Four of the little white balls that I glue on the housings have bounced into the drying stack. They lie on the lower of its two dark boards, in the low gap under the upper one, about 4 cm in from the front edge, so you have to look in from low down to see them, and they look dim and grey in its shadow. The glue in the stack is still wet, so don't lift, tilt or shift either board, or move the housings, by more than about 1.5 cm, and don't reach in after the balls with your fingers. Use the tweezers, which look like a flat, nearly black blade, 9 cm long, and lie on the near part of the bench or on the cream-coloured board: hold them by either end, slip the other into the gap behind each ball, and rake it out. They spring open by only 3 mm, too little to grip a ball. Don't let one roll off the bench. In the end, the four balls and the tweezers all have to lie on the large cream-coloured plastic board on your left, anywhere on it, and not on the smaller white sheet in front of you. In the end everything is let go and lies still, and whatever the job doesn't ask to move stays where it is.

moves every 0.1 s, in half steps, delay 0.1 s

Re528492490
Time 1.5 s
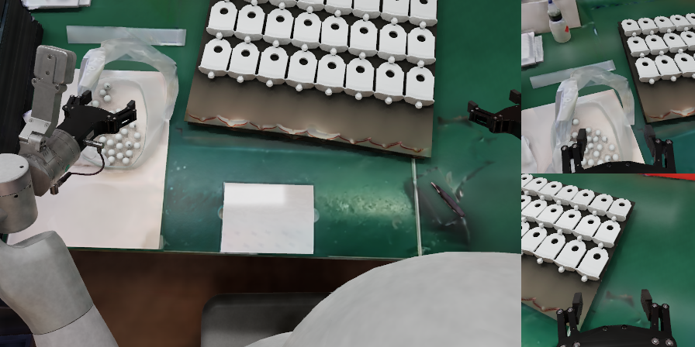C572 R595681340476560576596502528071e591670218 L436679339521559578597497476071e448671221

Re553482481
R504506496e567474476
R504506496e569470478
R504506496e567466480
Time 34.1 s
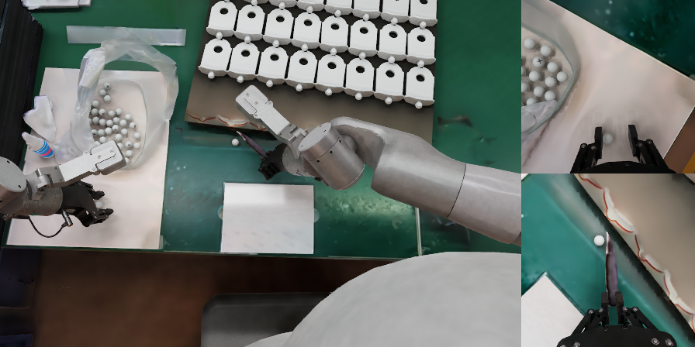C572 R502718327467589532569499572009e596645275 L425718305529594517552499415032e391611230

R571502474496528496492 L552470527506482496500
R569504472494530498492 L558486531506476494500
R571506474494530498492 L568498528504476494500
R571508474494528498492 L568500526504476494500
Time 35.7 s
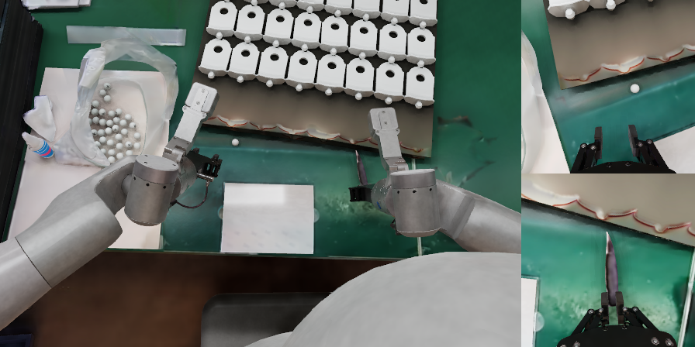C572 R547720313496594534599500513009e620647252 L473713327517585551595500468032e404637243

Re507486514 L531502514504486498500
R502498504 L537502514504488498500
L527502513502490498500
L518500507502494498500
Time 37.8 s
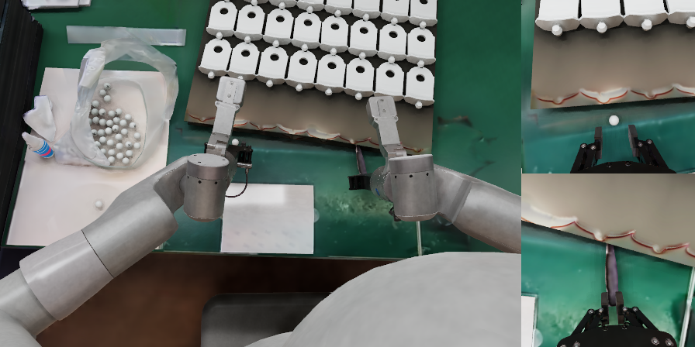C572 R547721319495594534599500513009e619644258 L485717335509582557599500485032e418650249

R498504538 L503518516
R498502530 L501512512
R497500524 L501510510
R497500520e495492516 L503508510
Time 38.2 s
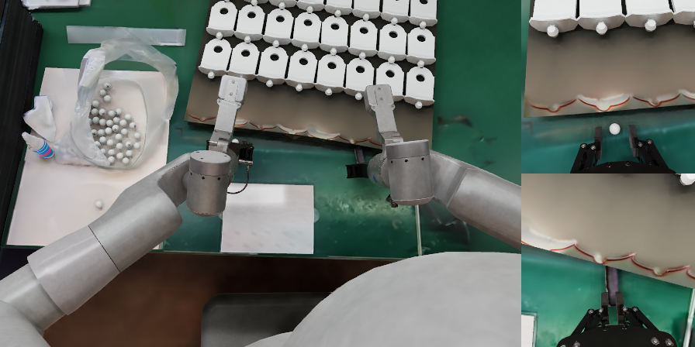C572 R547721324496594535599500513009e617644260 L485721337509582557599500485032e419651250

R497500518e497490516 L502506508
R499500516 L502506508
R497500514 L500506506
R497502512 L500504506
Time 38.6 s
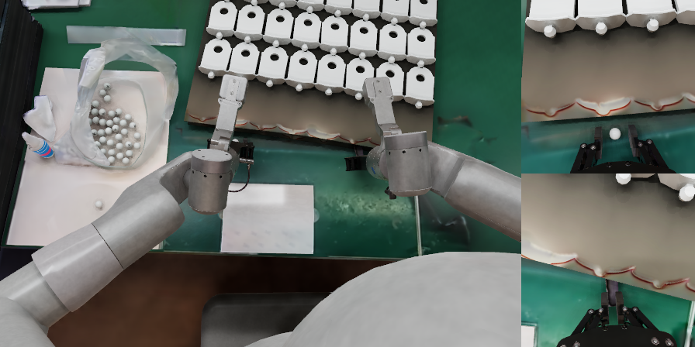C572 R547721328496594535599500513009e616643263 L485722338509582557599500485032e420651251

R497502512 L500504506
R498500508 L500502506
R498500504 L502500504
hold
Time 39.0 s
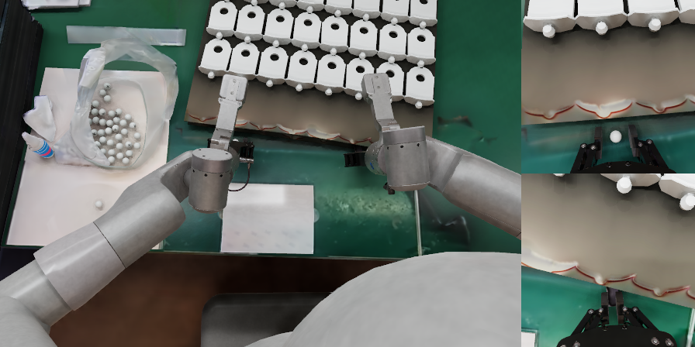C572 R546722330496594535599500513009e615643264 L485723339509582557599500485032e421652251

hold
hold
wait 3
R486502505498498500492 L500502500500500500468
R474502507 L500504500500500500468
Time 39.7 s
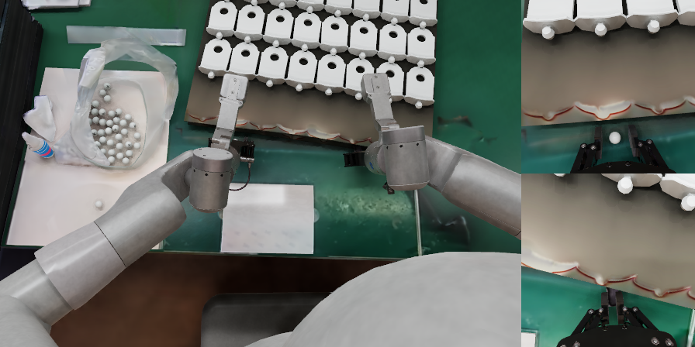C572 R546722330496594534599500513009e614643264 L486723339509582557599500485027e421652251

R464500506498490500492 L500504500500500500479
R462500502498484500492 L500502500500500500490
R460500504500482500492 L490482493498502500490
R460500504500480500492 L477460487498502500490
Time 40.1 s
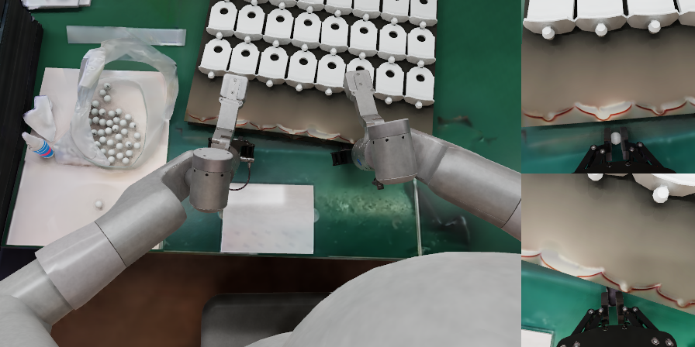C572 R539722331493594533598500521009e610644267 L485723339509582557599500484011e420651251

R458500502500476500492 L457456482498504500490
R460498504502476500492 L449466475494508500490
R464498502502472500492 L438484467492510502490
R468498500500466498492 L436494467492512502490
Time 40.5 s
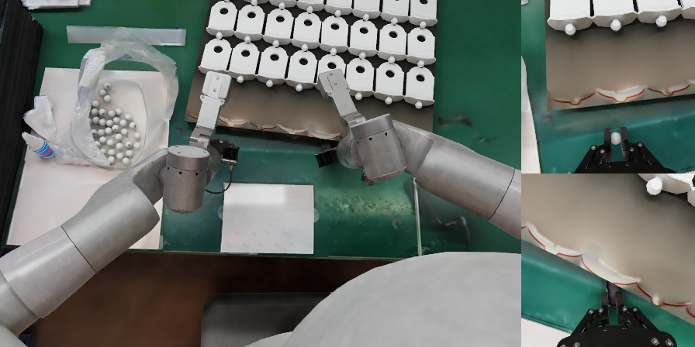C572 R531722331487594531593501538009e607643271 L478716335511584554598499480011e412645247

R476500499500464498492 L432500464490512503490
R482500501502466500492 L432500464490512505490
R488502499502466502492 L432500466492512504490
R492502500502466500492 L434500466492512504490
